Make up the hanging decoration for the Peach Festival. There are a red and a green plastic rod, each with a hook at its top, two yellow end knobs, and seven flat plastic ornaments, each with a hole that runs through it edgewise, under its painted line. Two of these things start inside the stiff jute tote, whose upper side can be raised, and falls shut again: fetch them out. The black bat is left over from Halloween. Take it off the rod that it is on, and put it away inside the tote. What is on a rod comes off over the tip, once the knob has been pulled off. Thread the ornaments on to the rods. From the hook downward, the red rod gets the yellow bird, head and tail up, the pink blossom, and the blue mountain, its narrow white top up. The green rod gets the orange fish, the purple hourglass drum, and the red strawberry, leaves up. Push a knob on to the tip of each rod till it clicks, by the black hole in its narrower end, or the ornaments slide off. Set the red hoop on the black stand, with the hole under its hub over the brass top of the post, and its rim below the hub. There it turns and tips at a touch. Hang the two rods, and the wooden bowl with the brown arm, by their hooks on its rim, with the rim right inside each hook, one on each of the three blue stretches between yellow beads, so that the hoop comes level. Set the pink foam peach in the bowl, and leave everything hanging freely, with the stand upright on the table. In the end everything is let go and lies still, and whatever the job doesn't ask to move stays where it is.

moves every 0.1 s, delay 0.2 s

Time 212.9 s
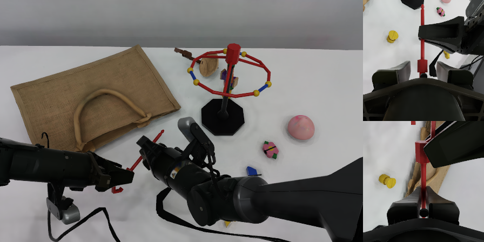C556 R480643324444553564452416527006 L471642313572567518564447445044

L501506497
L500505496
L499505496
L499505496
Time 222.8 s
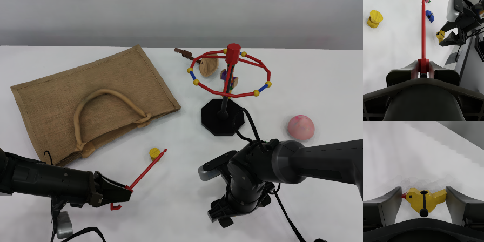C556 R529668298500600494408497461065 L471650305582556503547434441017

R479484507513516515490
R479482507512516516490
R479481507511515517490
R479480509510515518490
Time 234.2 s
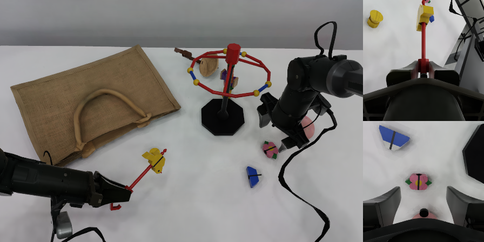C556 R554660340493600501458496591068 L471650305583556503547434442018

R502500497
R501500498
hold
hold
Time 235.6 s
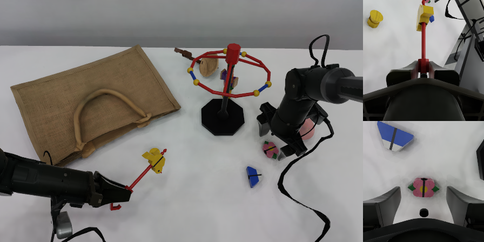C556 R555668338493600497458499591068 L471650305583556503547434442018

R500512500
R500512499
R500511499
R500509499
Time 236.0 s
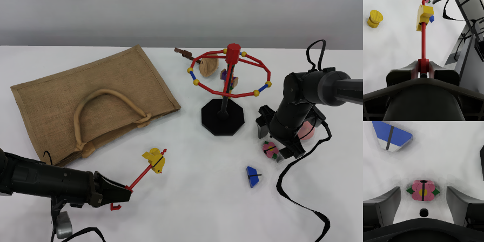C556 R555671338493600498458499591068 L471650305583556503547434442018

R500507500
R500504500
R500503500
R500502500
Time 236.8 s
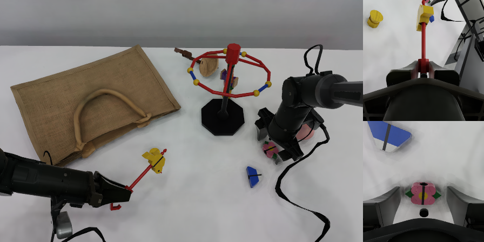C556 R555674338493600498458499591068 L471650305583556503547434442018

R500501500500501500460
R500500500500501500460
R500500500500501500460
R500500500500501500460
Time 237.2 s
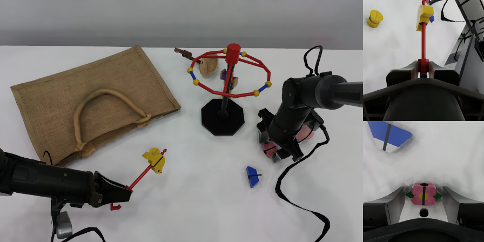C556 R555674338493600498459499591055 L471650305583556503547434442018

R500500500500501500460
R500500500500500500460
hold
hold
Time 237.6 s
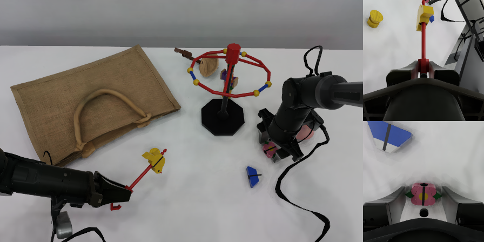C556 R555674338493600498459499591052 L471650305583556503547434442018

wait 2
R499486500501500499490
R499473499
R491466494508497499490
R483464489513494498490
R475467481518491500490
R470469478522490501490
R468472479523489504490
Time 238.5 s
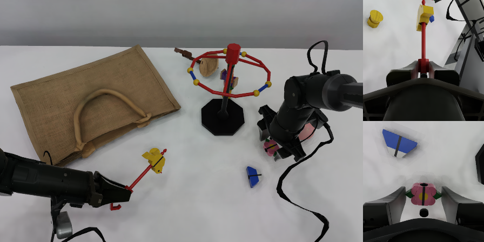C556 R552666335494600505457493590052 L471650305583556503547434442018

R466475482523489507490
R464478489522489509490
R462480493521489511490
R460481498521490513490
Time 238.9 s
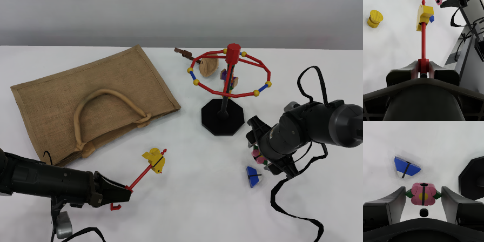C556 R543659327488596527449471581052 L471650305583556503547434442018

R459481500521490514490
R458480503521491515490
R457479504520491515490
R456478508520491515490
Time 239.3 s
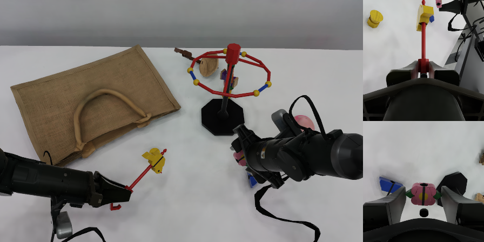C556 R533656325475587542447452570052 L471650305583556503547434442018

R456478510520491515490
R455480511519490515490
R455482511519489515490
R455483510519488514490
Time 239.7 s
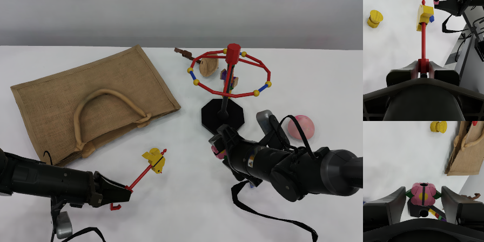C556 R518650328457569558452428550052 L471650305583556503547434442018

R457484509518488513490
R466485507514490510490
R469484505513491509490
R471485503512491508490
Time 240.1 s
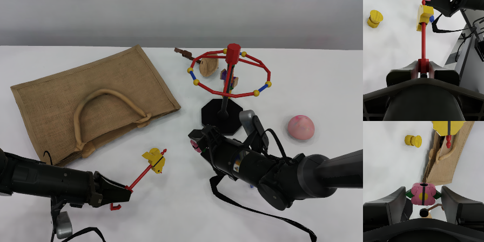C556 R507649332443552563459415533052 L471650305583556503547434442018

R472485502511492508490
R476486502510493506490
R480488499508494504490
R483491496506495503490
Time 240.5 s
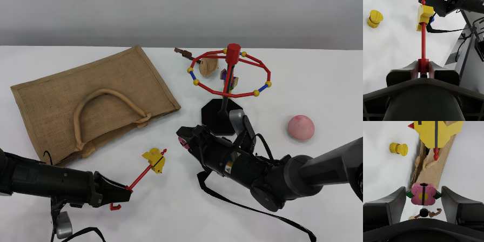C556 R500647333435542564464410523052 L471650305583556503547434442018

R484492494505496502490
R484493494505497502490
R485493494504498501490
R487493496504498501490
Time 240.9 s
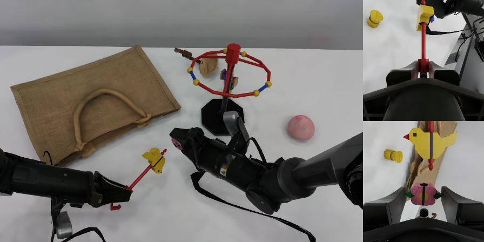C556 R497646332432538563465408519052 L471650305583556503547434442018

R490493498504498501490
R492493500504498501490
R493493501503499501490
R493492501503499501490
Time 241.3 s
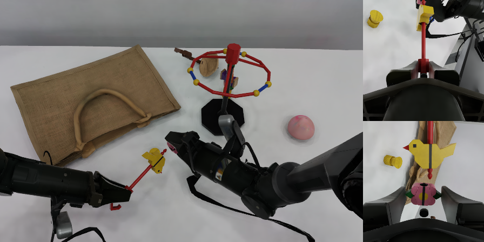C556 R495647330432538563465408518052 L471650305583556503547434442018

R493493501503499501490
R495493501503499501490
R497494501
R498496501
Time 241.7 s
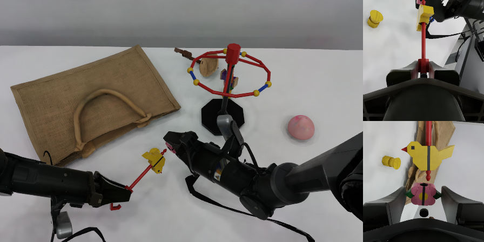C556 R494646330431537563465408516052 L471650305583556503547434442018

R499498501
hold
hold
hold
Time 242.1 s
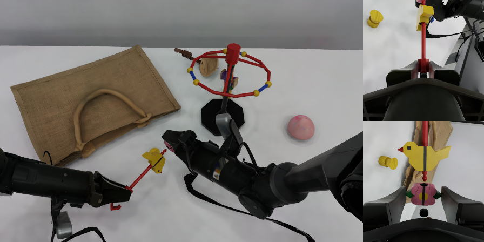C556 R493645331431536563465407515052 L471650305583556503547434442018

hold
R499500499
R499501498
R498501497
R498501497
R498502497
R498502496
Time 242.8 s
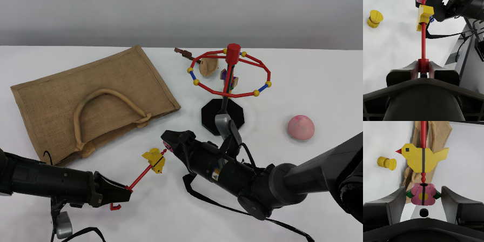C556 R493645330431535563466407514052 L471650305583556503547434442018

R497503495
R496504494
R497504495
R496503493
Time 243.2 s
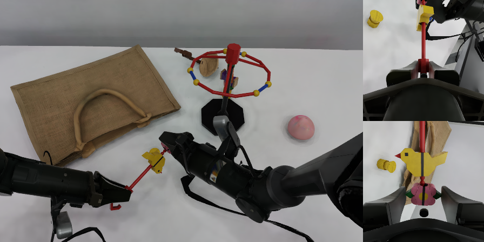C556 R492645329431535563466407514052 L471650305583556503547434442018

R495503492
R494503492
R494502492
R496501495
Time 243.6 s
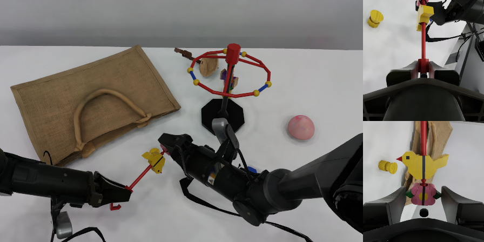C556 R491645329432535564466407515052 L471650305582557503548434442018

R499501498
R499501498
R499501498
R499501498
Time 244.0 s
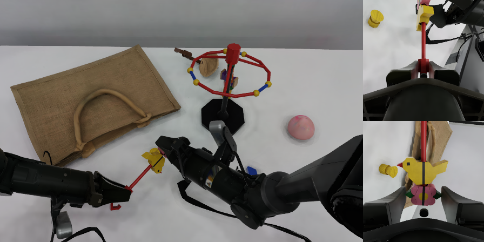C556 R490646327431535564466407515052 L470650306582557503548434442018

R499501498
R499501498
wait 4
R496501495
R491502489
R486503484
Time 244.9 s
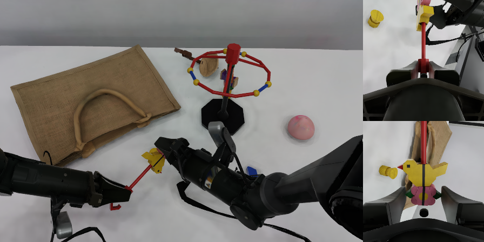C556 R489646327431535563466407514052 L470650306582557503548434442018

R485504484
R490502490500500500522
R495501497500501500522
R499500501500501500518
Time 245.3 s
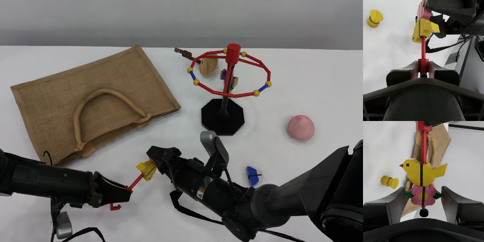C556 R485647321430535563465407514054 L471650305582556503547434442018

R500500502
R500501502
R500501502
R501501501
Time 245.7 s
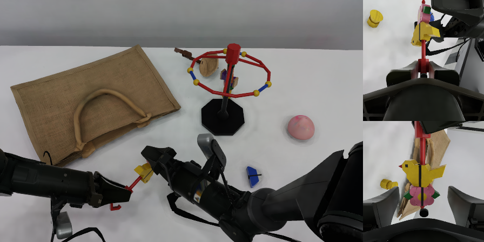C556 R484647321430535563466407514073 L471650305583556503547434442018

R511497491500500498500
R522492481500499497500
R525490479500499497500
R517491485502497494500 L497515500497498499490
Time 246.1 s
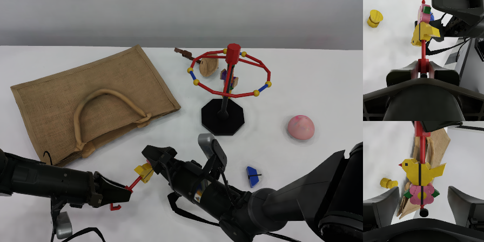C556 R484646321431535563466407514073 L471650305583556503547434442018

R509493491504495490500 L495529499493497497490
R506496494504495488500 L494534500493496497490
R506500494504493484500 L495521504497497498490
R505501495505491482500 L497508506
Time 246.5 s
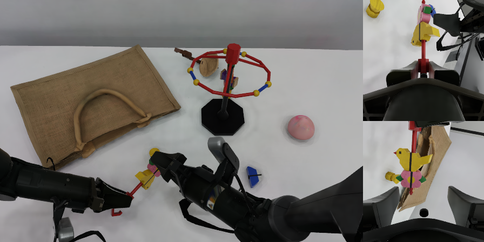C556 R490643316431538562458410510073 L470656303583556500547430447018

R505501496506490480492 L498501506
R506500499507489480492 L499500505
R507500500507489480495 L499499505
R509501501507489480500 L499499505
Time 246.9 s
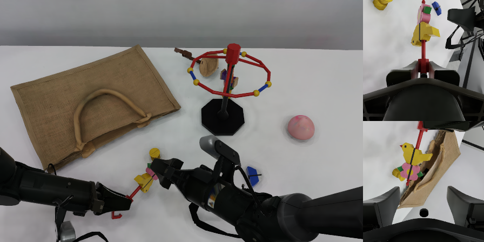C556 R491644314434549557441420500068 L469660304583555500547428449018

R509501501507487479500 L499499504
R510502502506487480500 L499499503
R512503502506487480500 L500500502
R512503501506486480500
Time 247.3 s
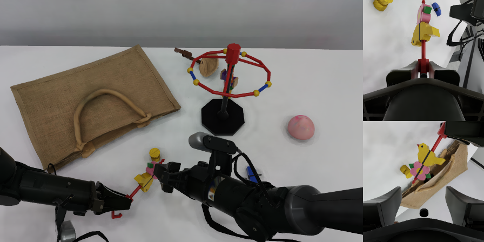C556 R494645314439560552425435486066 L469660304584555501547428448018

R512503501506485480500
R513502502505485481500
R514502503505485482500
R515502502505484482500
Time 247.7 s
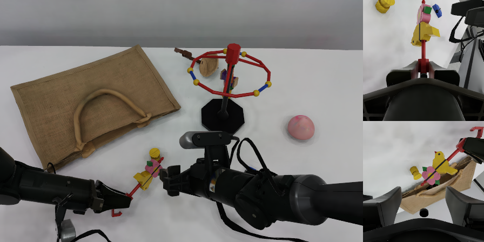C556 R497646314444569547417452472066 L469660305584554502547429448018

R515502502504483482500
R515502502504483482500
R517502503503483482500
R518501503503482483500
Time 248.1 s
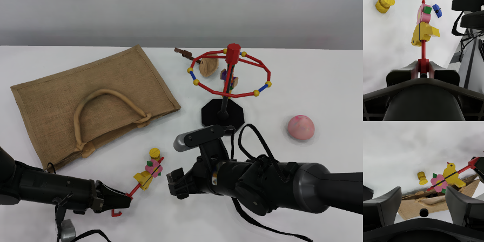C556 R501648314452579539416472454066 L469660305584554502547429448018

R518501502501482484500
R518500502500482485500
R518500502500481486500
R519501503500481486500
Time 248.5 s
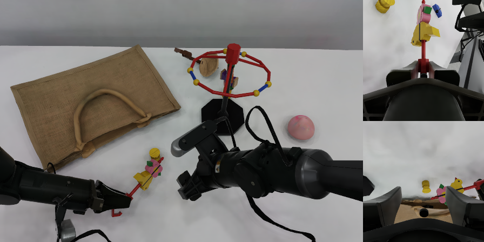C556 R505649315459585533423487438066 L469660305584554502547429448018

R520501503499481486500
R520502502499480487500
R522505502498479487500
R523507502497479487500
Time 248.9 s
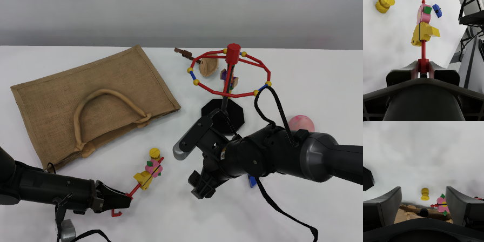C556 R511648317467591524439499421066 L469660305584554502547429448018

R524508503496479488500
R525508504496479489500
R528510505496479489500
R530512505495479490500
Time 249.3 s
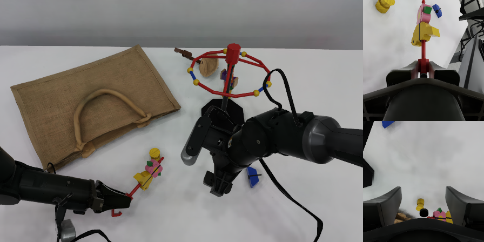C556 R516650318473595516458504409066 L469660305584554502547429448018

R535515506495479490500
R536516506495481490500
R530513504496486492500
R527512502497489493500
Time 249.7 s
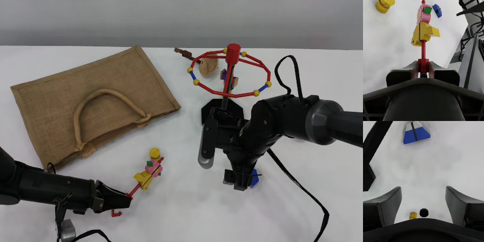C556 R526654321481598506485503401066 L469660305584554502547429448018

R525510500497491494500
R523510500497493494500
R521509499497494495500
R518508498497496495500
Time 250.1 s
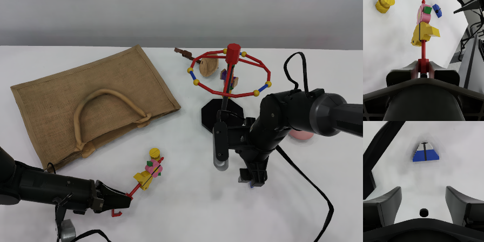C556 R532657323485599503496502400066 L469660305584554502547429448018

R516506497497496496500
R515506497497497496500
R515506497497497496500
R515506496497497496500
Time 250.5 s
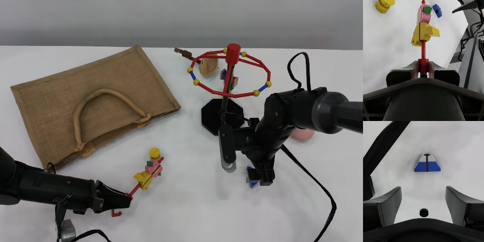C556 R536659324488599501502501400066 L469660305584554502547429448018

R514505496497498497500
R512504496497499497500
R510503495497500498500
R508503494497500498500
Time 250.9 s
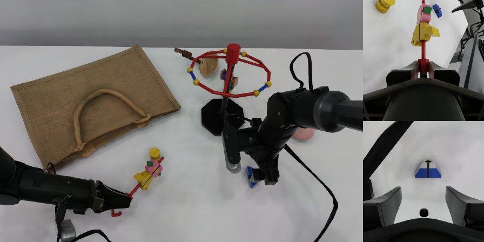C556 R538660324490600500506501400066 L469660305584554502547429448017

R507503494497500498500
R507503494497500498500
R507502494497500498500
R506502495497500498500
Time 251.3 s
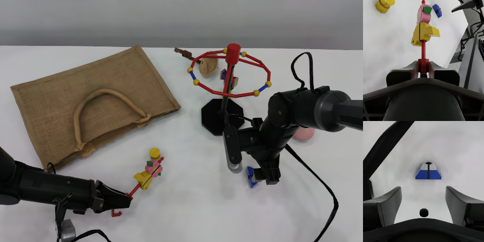C556 R539660324490600500507501400066 L469660305584554502547429448017

R504502496
R503502497
R501501499
hold
